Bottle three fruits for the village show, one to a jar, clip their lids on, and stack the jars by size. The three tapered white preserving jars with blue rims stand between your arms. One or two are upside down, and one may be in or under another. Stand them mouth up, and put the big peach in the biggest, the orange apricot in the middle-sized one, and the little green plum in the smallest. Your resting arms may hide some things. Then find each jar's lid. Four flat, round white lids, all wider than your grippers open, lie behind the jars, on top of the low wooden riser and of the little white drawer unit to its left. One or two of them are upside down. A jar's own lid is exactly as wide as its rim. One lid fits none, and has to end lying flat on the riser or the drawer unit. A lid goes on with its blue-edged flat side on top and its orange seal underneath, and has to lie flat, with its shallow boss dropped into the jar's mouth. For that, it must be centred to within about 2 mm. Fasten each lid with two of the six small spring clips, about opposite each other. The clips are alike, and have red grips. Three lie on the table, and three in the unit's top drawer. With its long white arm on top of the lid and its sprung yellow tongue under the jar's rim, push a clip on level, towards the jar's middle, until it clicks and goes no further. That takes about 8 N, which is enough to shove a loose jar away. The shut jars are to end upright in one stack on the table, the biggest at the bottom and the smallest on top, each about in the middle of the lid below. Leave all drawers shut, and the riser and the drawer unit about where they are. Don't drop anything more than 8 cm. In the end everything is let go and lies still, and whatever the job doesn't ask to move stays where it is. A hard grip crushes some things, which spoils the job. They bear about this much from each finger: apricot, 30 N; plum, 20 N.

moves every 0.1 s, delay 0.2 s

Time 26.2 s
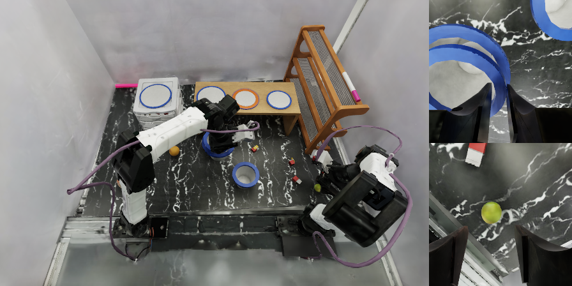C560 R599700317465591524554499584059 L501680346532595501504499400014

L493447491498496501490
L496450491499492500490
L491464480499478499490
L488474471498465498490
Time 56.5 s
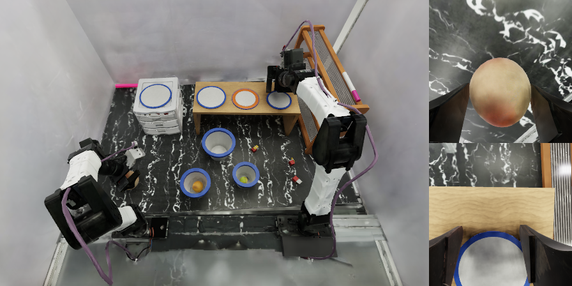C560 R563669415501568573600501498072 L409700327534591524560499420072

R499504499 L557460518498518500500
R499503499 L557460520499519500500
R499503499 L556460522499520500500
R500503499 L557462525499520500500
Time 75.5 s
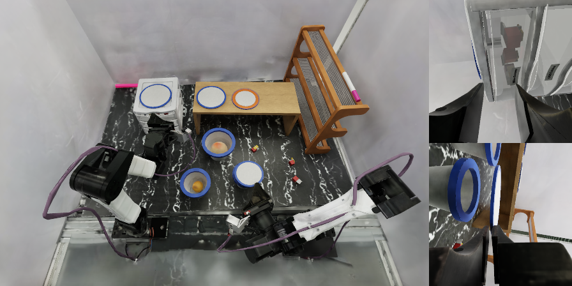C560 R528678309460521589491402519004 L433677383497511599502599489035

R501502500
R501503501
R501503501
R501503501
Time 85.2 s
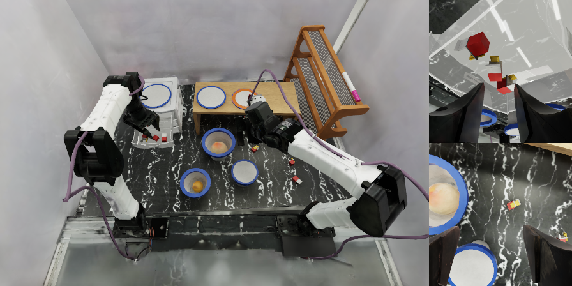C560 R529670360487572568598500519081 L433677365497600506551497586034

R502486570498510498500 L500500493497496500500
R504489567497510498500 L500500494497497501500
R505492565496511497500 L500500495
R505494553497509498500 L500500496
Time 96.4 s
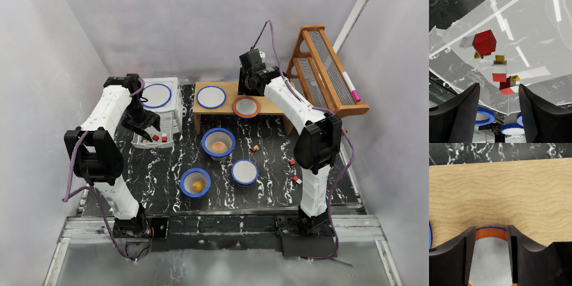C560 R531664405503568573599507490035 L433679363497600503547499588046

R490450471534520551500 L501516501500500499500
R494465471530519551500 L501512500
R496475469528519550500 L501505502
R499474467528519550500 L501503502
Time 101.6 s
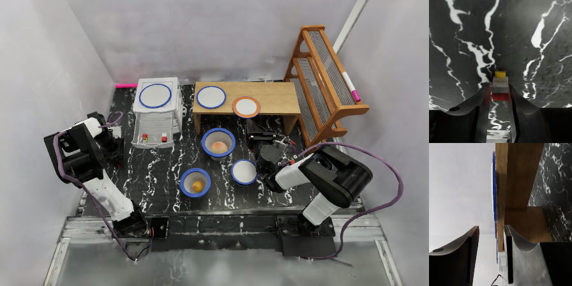C560 R530670371503499600500600501030 L389712348500600505599500512018

R500500502 L500500500500500500522
R499500504500499500500 L499500500500500500522
R498500509 L499500500500500500520
R498500514
R500500519
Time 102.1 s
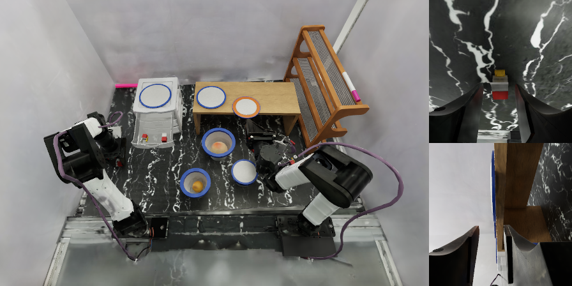C560 R530670371502500600500600500030 L389712348500600505599500512038

R501503521
R502503518 L501494497499500500500
R502503515 L502489495498500499500
R500503510 L503479493497500499500
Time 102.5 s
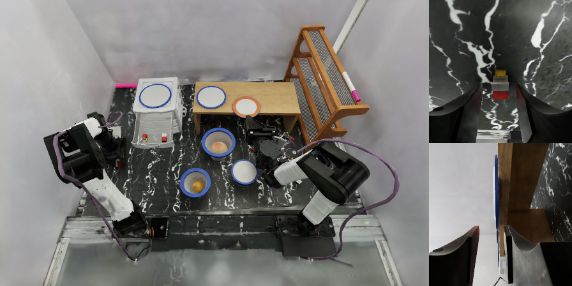C560 R530669375502499600499600501030 L389712348500600505599500512038

R499503506 L504469492497500499500
R499504504 L506455499498499499489
R500503504 L508445506500499500489
R501503504500501499470 L515433517500498500492
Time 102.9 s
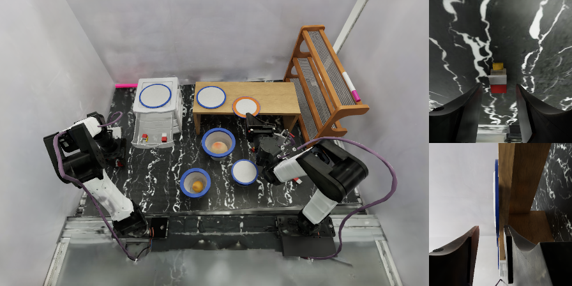C560 R530669378501499600499600501030 L390710346502600501599498512037

R501503504500501500470 L524427523
R501502503500501500480 L529425531500498499500
R501499502 L531427534500498499500
R501497501 L532439536502497499500
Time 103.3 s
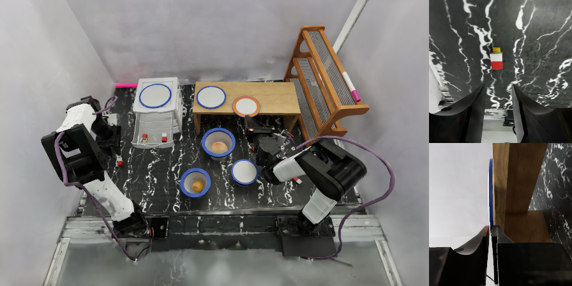C560 R530671378501500600500600500004 L391693355500600505599500511028

R501497501 L535449538504497499500
R501496500500501499497 L550466532506497499500
R501495500498501499497 L563476528509496499500
R500482498500500497497 L575487521510497500500
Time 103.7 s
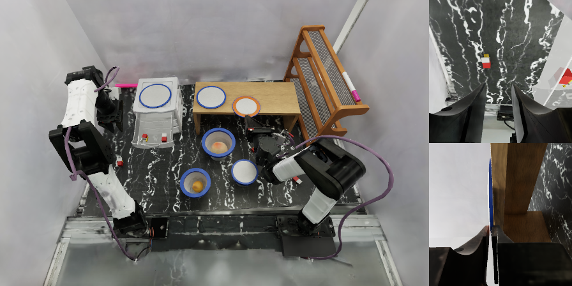C560 R530671378502500600500600500004 L399674371498599514600500509028

R499469496502499496497 L578490521513498500500
R494468486505496480497 L572492512516498501500
R488471478507492464497 L564491505519497502500
R481484468509489448497 L551496481517497502500
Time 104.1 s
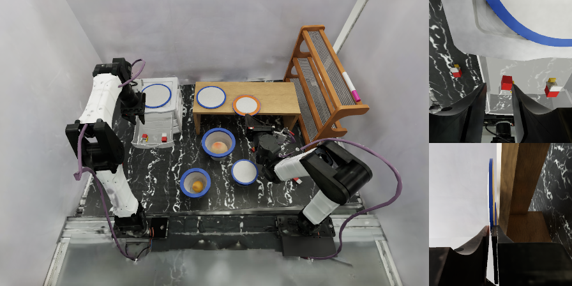C560 R530667378502500600502600500004 L422674376501598518600498504028

R476495459509486439497 L541500464515497502500
R475507452507484434497 L528502462511497502500
R477513451506484432497 L521499470510498501500
R479514451507484432497 L511494492510497501500
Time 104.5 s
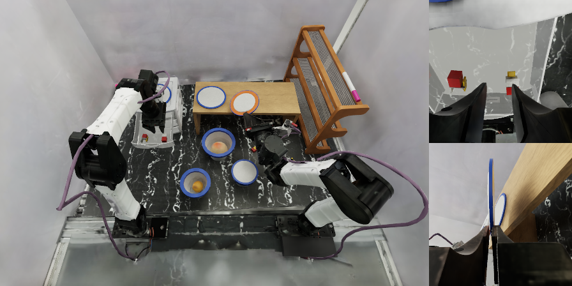C560 R526659371491492599540591510004 L440678366502597524600498500028

R480517451507483432497 L504495502508496501500
R481514452508484433497 L501492507507496501500
R483509454510485435497 L500492507506496502500
R482502456515486439497 L500492506506496502500
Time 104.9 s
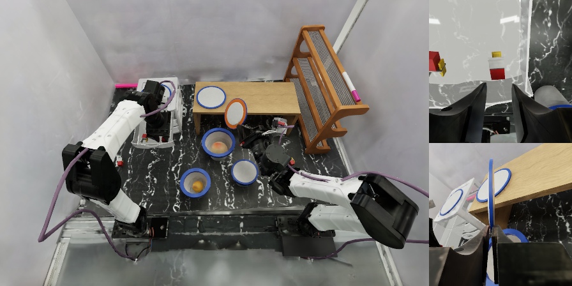C560 R518657358472494596580554527004 L444679359502596527600498499028

R481495459520487442497 L499492505505497502500
R481495460529489449497 L499493505505497501500
R481495461536489454497 L500493503504498501500
R483504461540488456497 L501494502503499500500
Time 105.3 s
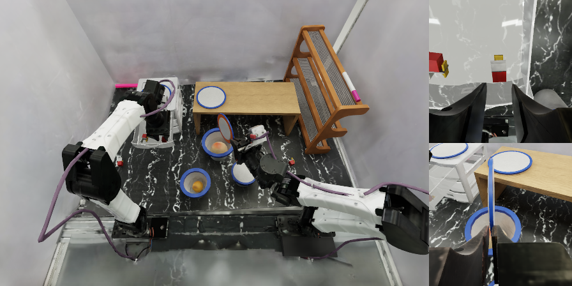C560 R509657343453502588588501547004 L443679360500596529600499502028

R484516460541488456497 L501497501
R485523459541488455497
R484522458541487456497
R485520459540486457497
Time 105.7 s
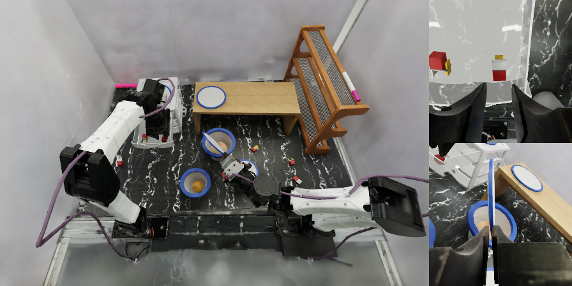C560 R501662330437500578566447553004 L443677361500595532600499503028

R485519459540485458497
R486520459537484461497
R486521459534484464497
R490517467527488472497
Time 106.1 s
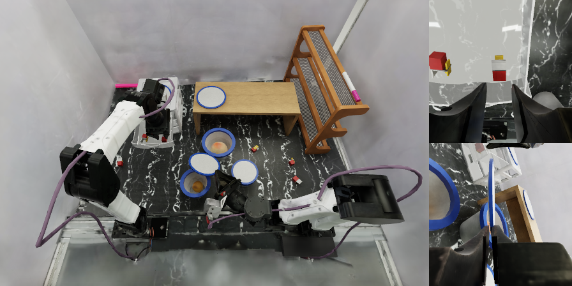C560 R494671318425505566529412539004 L443677361500595532600499503028

R493513474520491480497
R498505486513496489497
R501499493508499495497
R503495498504500499497
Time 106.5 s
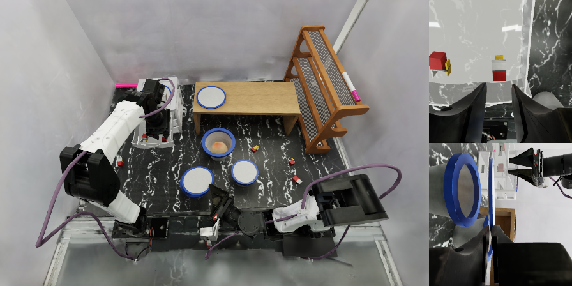C560 R488678306418515555491401513004 L443677361500595532600499503028

R503495499
R503495498
R503495498
R503495498
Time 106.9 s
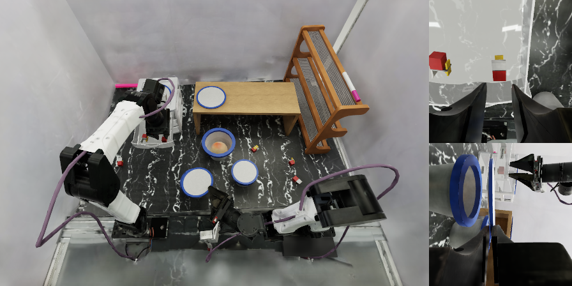C560 R488679305417516554487401509004 L443677361500595532600499503028

R503496499
R503496500
R503497500
R502499500
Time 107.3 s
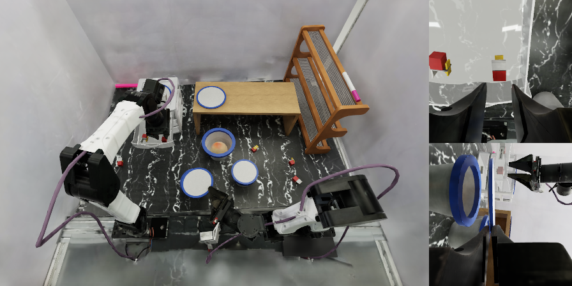C560 R488678305417515554487401508004 L443677361500595532600499503028

hold
R501502500
R501502500
hold
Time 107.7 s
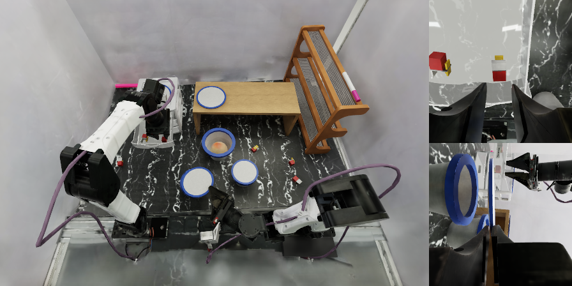C560 R488677305418514555489401508004 L443677361500595532600500503028

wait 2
R497501501500500501497 L500502501
R495502502500499503497 L501504503501500500500
R493509504 L501509506
R492517506500500501497 L502513508502500500500
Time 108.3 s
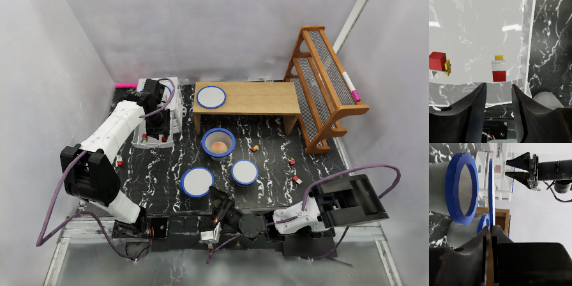C560 R489677305417513555490401508004 L443677361499595532600500503028

R494519505 L500519505
R496516505 L499522501
R497511503500499500497 L498521498498500500500
R497511502 L499516498
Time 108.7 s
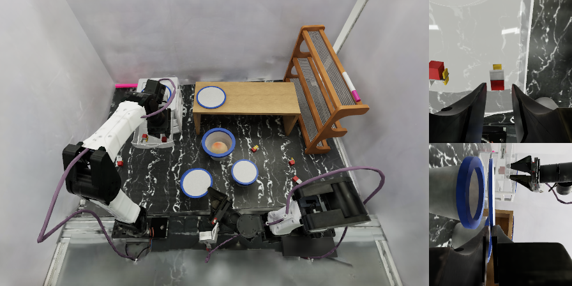C560 R487682305418513555490401508004 L444680363500594534600499503028

R497510502 L500511498
R498509502 L499509497
R498508502500499499521 L499507496
R498507502499499500521 L499506496
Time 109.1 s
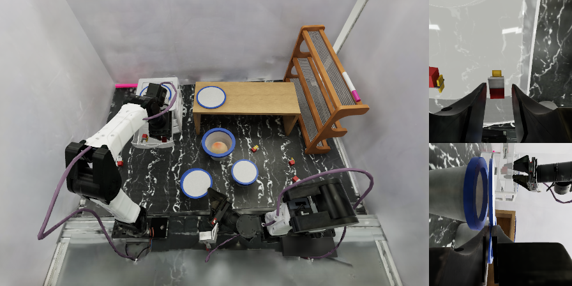C560 R487684306418512555491401508004 L444683364500594533600499503028

R498510502499499499518 L499507496
R498513502 L499507495
R501515501 L499506496498500501473
R504516500500500496500 L499502498499500501473
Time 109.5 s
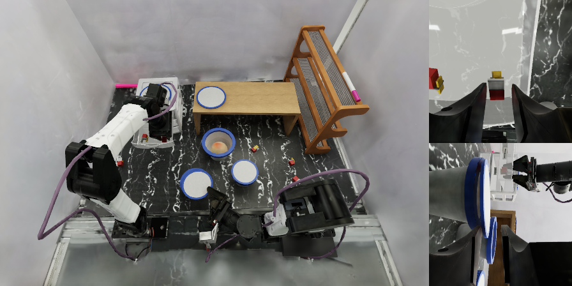C560 R487684306417511555492401508024 L444684363500594533600499503028

R509517496496500497500 L500500500500500500483
R513516493493500497500 L500500500500500500484
R518528493479503495526 L500500500500500500484
R520538493466506493526 L500500500500500500484
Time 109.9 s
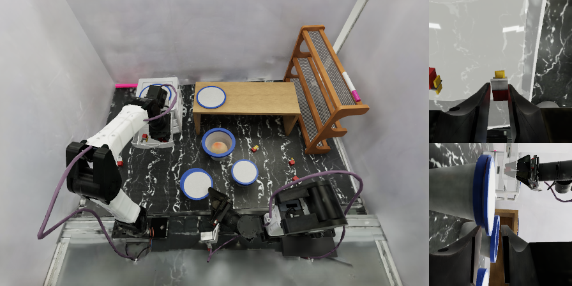C560 R488687305418513555490401508024 L444685363500595532600499503018

R518534496455511496519
R516535495448513496500 L500499499
R512534494446515497500 L499494497498500501490
R511531495445518497500 L498488494
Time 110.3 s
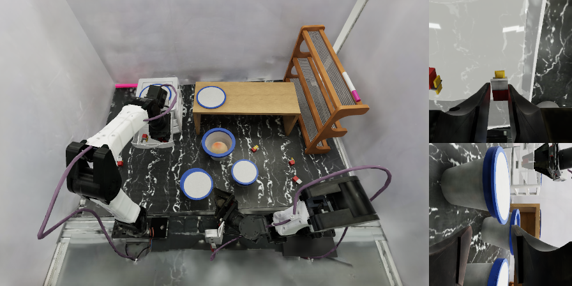C560 R493689303419524553495407535050 L444685363500595532600499503018

R512530493444521497500 L497477491496500501490
R513527492444524496500 L497466490495500501490
R513523491444527497500 L493456493497501501490
R514519490444530498500 L488455494496503501490
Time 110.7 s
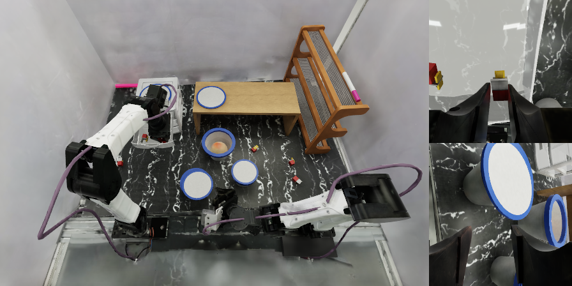C560 R493691303425544549510434574050 L444683362499595530600500503018

R511514494448531498500 L470459498496505501490
R507508497452531499500 L454462504496507500490
R500506502463526498517 L438472507496506500490
R496508504471520497517 L433480508495506500490
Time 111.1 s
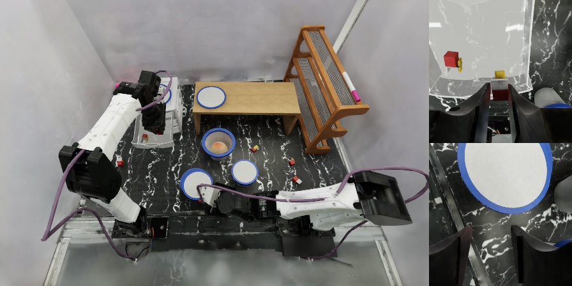C560 R493692304435562543535475590050 L440670364499595532600500501018

R493512505480512495513 L432489508495506500490
R490511507487506495500 L433493511496505499490
R488508508492503495500 L439506514499504499490
R488506508494501496500 L446516515501503499490
